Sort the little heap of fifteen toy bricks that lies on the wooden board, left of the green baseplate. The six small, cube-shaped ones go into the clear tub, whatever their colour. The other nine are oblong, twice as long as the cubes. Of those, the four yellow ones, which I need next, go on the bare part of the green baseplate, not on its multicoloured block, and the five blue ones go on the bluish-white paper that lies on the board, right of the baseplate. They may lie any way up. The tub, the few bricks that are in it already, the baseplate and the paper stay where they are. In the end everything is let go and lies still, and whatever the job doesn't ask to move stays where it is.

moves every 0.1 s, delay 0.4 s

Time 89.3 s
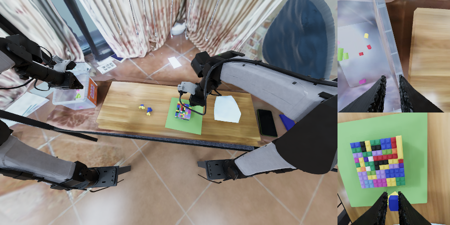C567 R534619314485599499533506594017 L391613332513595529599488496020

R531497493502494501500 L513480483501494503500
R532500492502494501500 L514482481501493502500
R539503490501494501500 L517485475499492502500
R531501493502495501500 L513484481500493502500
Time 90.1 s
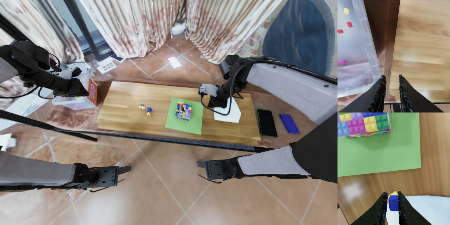C567 R555621313485599499534506594017 L401612322513596525599486503020

R520510494502494500500 L511485481499493502500
R514513496502494500500 L509487480498492502500
R514516494501494500500 L511489478497493502500
R514516494500495500500 L510488478498493502500
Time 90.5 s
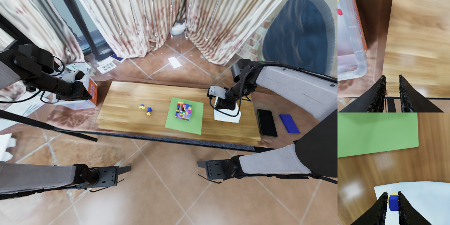C567 R567625312485599499534506594017 L407611316513596523599485506020

R510513494500496500500 L506487482499494502500
R507513494499496501500 L504488482499495502500
R505514493498496501500 L504488483499496502500
R504514493498496501500 L505489482499497502500
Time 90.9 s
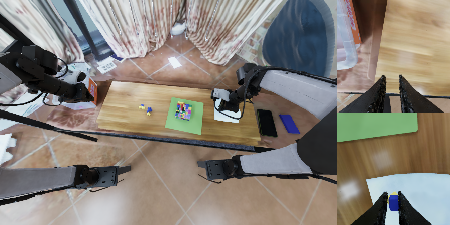C567 R572629312485599501532504595017 L410611314513597523598485510020

R503514492497496501500 L505489482499497503500
R502514492498497501500 L504489482499497503500
R503514492498497501500 L504489483500497503500
R502512491497497501500 L502489484500497503500
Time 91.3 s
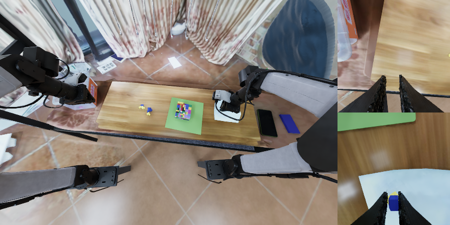C567 R575631313485599503531502595017 L412611312513597523598484512020

R501508492497497501500 L501489486500497503500
R500506492497497501500 L499489489500497503500
R500505492498497501500 L499489490500497503500
R500505491497497501500 L499489490500497502500
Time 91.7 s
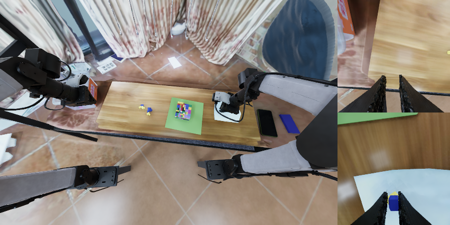C567 R576634313485599503531502595017 L414611310513597523598484512020

R500505491497497501500 L499489490500497502500
R499505490497498501500 L499489490500497503500
R499505490497498501500 L499489490500497503500
R499505490497498501500 L499489490500498502500
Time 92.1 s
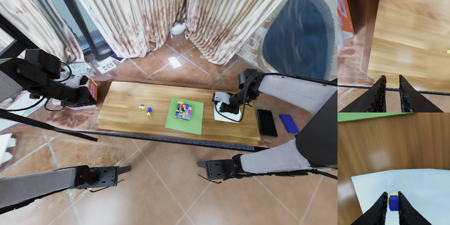C567 R576635313485599503531502595017 L415611309513597523598484512020

R499504490497498501500 L499489490500498502500
R499504490497498501500 L499489490500498502500
R500503492497498501500 L499489490500498503500
R500502493498498501500 L499489490500498503500
R500502493498498501500 L499489490500498502500
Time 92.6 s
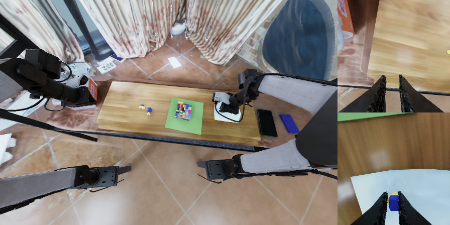C567 R576635313485599503530502595017 L415611309512597523598484513020

R500502493498498501500 L499489490500498502500
R499502493498498501500 L499489490500498503500
R499502493498498501500 L499489490500498503500
R499502493498498501500 L499489490500498502500
R499502493498498501500 L499489490500498502500
R499502493498498501500 L499489490500498503500
R499501494 L499489490500498502500
R500500496 L499489490500498502500
R500500497 L499489490500498502500
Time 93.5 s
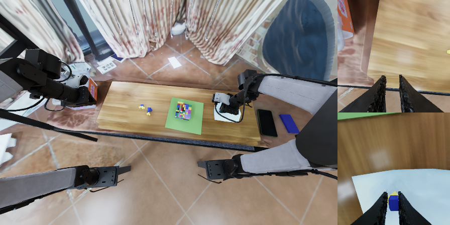C567 R576636312485599502530502595017 L415611309512597523598484513020

R500500497 L499489490500498503500
R499500497 L499489490500498503500
R499500497 L499490491500498502500
R499500497 L499492492
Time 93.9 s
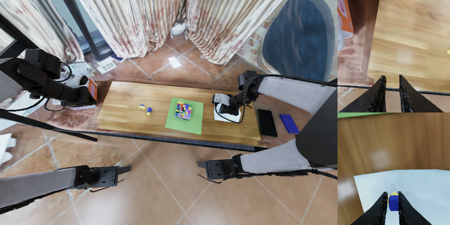C567 R576636311485599502529503596017 L415611309512597523598484513020

R499500497 L499493492
R499500497 L499493492499498502500
R498495497 L498493492499498502500
R497491497 L498493493499498502500
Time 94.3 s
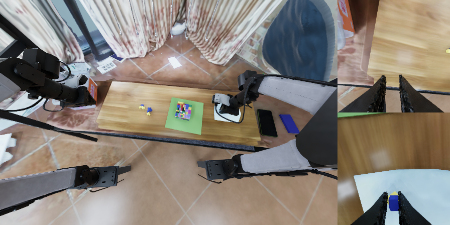C567 R576636311485599502528503596017 L415610308512597523598485513020

R488484497 L498493493
R480477497 L498493493500498502500
R468477497 L498493494500498502500
R459477499 L498493493500498502500
R469482500501504500500 L498493494500498502500
R468486500501505500500 L498493493500498502500
R465488499500506500500 L498493493500498502500
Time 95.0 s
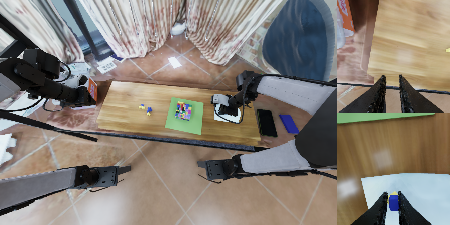C567 R573635310484599499526506596017 L415610308512597523598485513020

R472488501501506500500 L498493494500498502500
R470488502502505500500 L498493494500498502500
R473489504503506500500 L498493493500498502500
R472489505503506500500 L498493493500498502500
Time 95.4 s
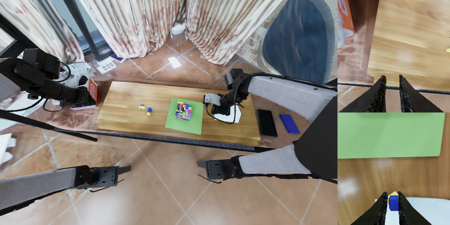C567 R562633309484599498524506597017 L415610308512597523598485513020

R478489506504505500500 L498493494500498502500
R483493509504505500500 L498493493500498502500
R486496511505505500500 L498493494500498502500
R486498512505504500500 L498493493500498502500
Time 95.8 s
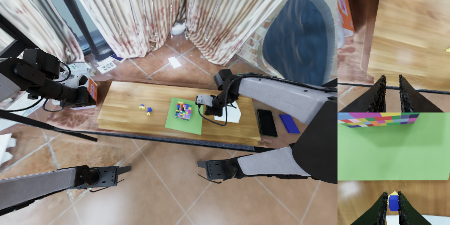C567 R553633307484599496525508597017 L415610308512597523598485513020

R486499512505504500500 L498493493500498502500
R488501511504504500500 L498493494500498502500
R491501510504504500500 L498493494500498502500
R493504509503503499500 L498493494500498502500
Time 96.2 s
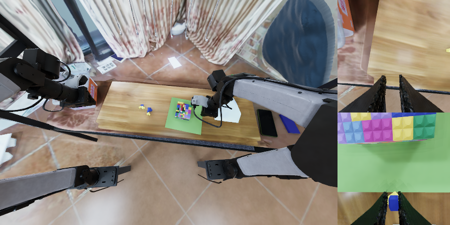C567 R548633306484599496526508596017 L415610308512597523598485513020

R493506508503503499500 L498493494500498502500
R493508506502503499500 L498493493500498502500
R494507505502503499500 L499493494
R496505505502503499500 L499495495
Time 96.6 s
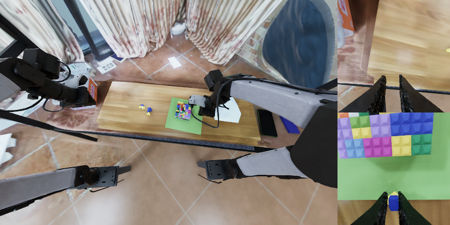C567 R545633307484599498526507596017 L415610308512597523598485513020

R497503505502502499500 L500498497
R498502505 L500498498
R498502504 L500498498
R498502504 L500498498
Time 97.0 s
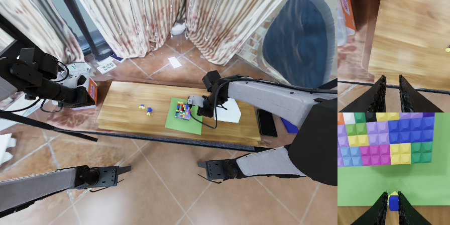C567 R544635307484599499527506596017 L415608307512597523598485514020

R498502504 L500498498
R498502504 L500498498
R499502504 L500498498
R500501503 L500498499
R501501503 L500498500
R501500502
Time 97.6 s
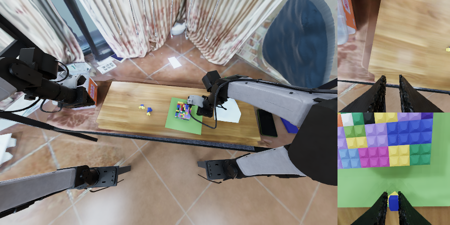C567 R543635308483599499527505596017 L414608307511597523598485514020

R501500502
R501500502
R502500502
R502500502
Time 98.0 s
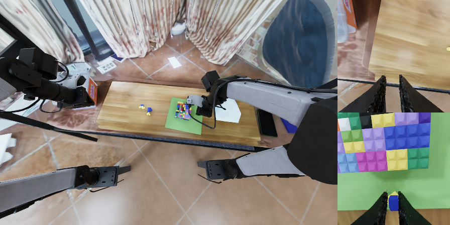C567 R543635308483599500528505596017 L414608306511597522598486515020

R501500502
hold
hold
hold
R501500502
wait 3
R500499501500501500514
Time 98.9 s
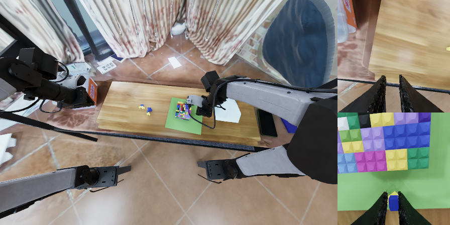C567 R543635308484599500528505596017 L414608306511597522598486514020

R500499501500501500511
R500499501500500500505
hold
hold
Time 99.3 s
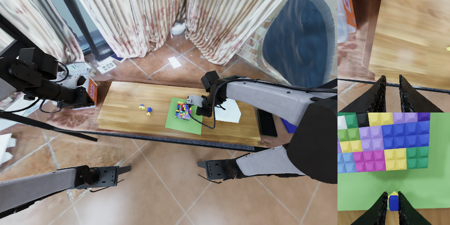C567 R543636308484599500528505596017 L414608306511597522598486514020

hold
R502498501
R505496500
R505496500
R503496499
R503496499
R503496499
R503496499
R503496499
R503497499
R503497499
R502497499
R502497499
R502497499
R502497499
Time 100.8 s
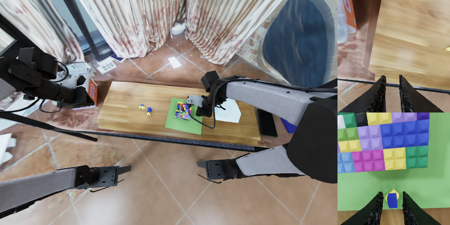C567 R543636308484599500529505596028 L414608306511597523598486514020

R502497499
R502497498
R502497498
R501497498
R501497498
R501497498
R501497498
R501497498
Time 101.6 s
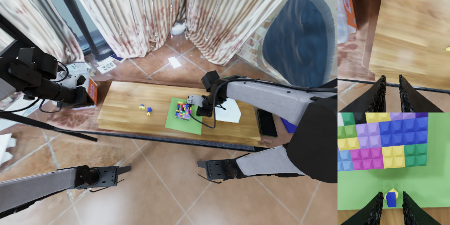C567 R544636308484599500529505596028 L414608306511597523598486514020

R500497498
R500497499
R500498499
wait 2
R500499500501500500495
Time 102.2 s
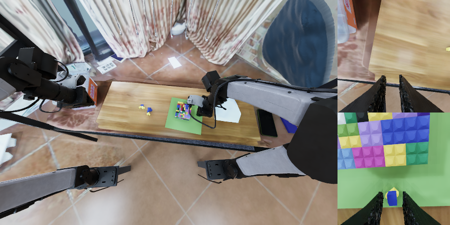C567 R544635308485599500528505596028 L414608306511597523598486514020

R500499500501500500495
R500499500500500500495
R500500499500500500495
R500501499500500500495
R500501500500500500495
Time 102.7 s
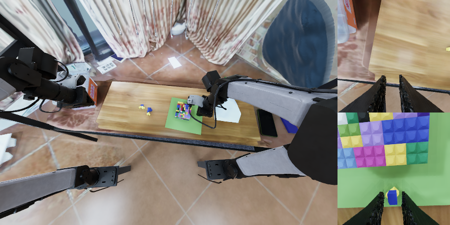C567 R544635308484599500528504596024 L414608306511597523598486514020

R500501500500500500495
R500501499500500500495
R500501499500500500495
R500501499500500500495
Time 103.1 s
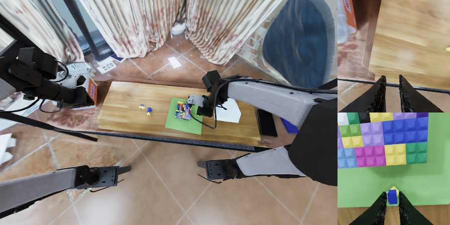C567 R544635308484599500528504596018 L414608306511597523598486514020

R500500500
hold
hold
hold
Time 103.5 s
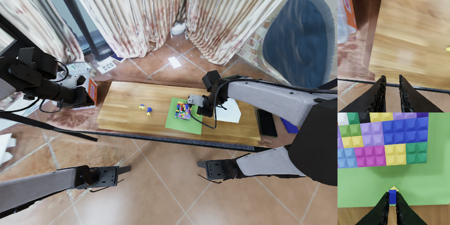C567 R544635308484599500528504596010 L414608306511597523598486514020

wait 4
R500501499500500500509
R500501500500501500509
R500501500500500500506
R500500500
hold
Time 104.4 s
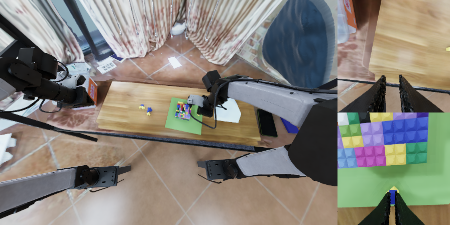C567 R544635308484599500528504596010 L414608306511597523598486514020

hold
R500502499
R501504499
R501504499
R500504500
R500503501
R500502501
R500502501
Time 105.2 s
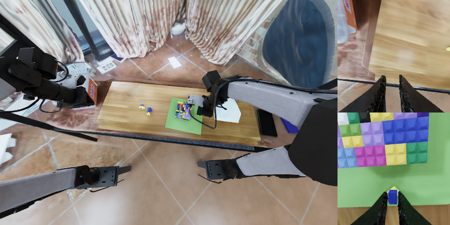C567 R544635308485599500528504596017 L414608306511597523598486514020

R500503501
R500502501
R500502501
R500502501
R500502501
R500502501
R500502501
R499502502
R499501503
R499501503
R499501503
R499501503
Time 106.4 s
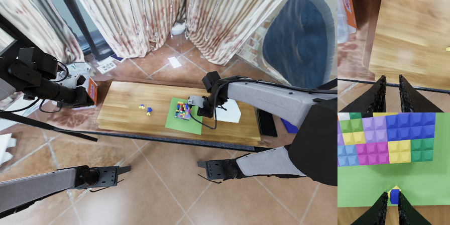C567 R544635307485599499528505596017 L414608306511597523598486514020

R499500504
R499500504
R499500503
R499500503
R499500503
R499500503
R499500503
R499500502
R499500502
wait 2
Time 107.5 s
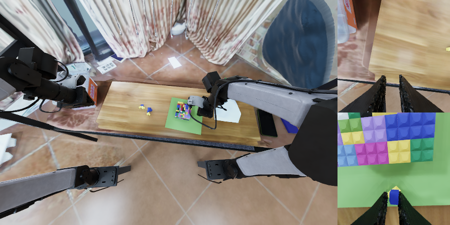C567 R544636307485599500528505596017 L414608306511597523598486514020

hold
R499500501500500500495
R500500501500500500495
R500500501500500500495
R500500501500501500495
hold
